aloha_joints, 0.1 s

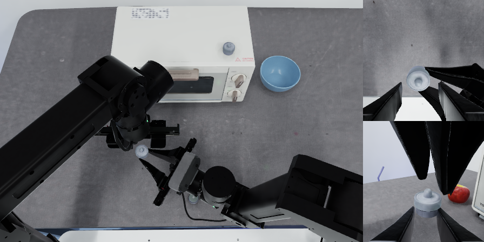R joints 62 110 31 79 2 -2, 228 101 140, 51 86 -1, 86 -51 0, 25. L joints -40 97 92 -85 -1 -38, 237 112 183, -1 0 -100, -2 -100 0, 41. Camera 5 23 779, 44 0 -90, -2 -100 -1
[-0.696, 1.693, 1.614, -1.484, -0.020, -0.667, 0.44, 1.083, 1.927, 0.548, 1.377, 0.034, -0.029, 0.27]

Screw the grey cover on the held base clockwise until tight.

[-0.696, 1.687, 1.584, -1.465, -0.022, -0.670, 0.45, 1.083, 1.927, 0.548, 1.377, 0.034, -0.029, 0.00]
